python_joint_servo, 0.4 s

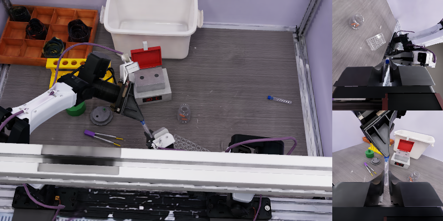R joints 82 83 13 75 50 -10, 172 -15 163, 84 54 6, 53 -84 9, 10. L joints -31 85 61 -22 54 -17, 214 13 201, -7 -90 -42, -55 -32 77, 11. Camera -391 -88 1284, 50 2 -87, 5 -100 0
right.servo_j([1.424, 1.445, 0.223, 1.312, 0.868, -0.176])
right.gripper.move(0.010)
left.servo_j([-0.534, 1.487, 1.056, -0.390, 0.946, -0.305])
left.gripper.move(0.011)

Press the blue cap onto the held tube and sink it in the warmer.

right.servo_j([1.424, 1.446, 0.223, 1.313, 0.868, -0.176])
right.gripper.move(0.030)
left.servo_j([-0.533, 1.483, 1.068, -0.422, 0.943, -0.293])
left.gripper.move(0.000)
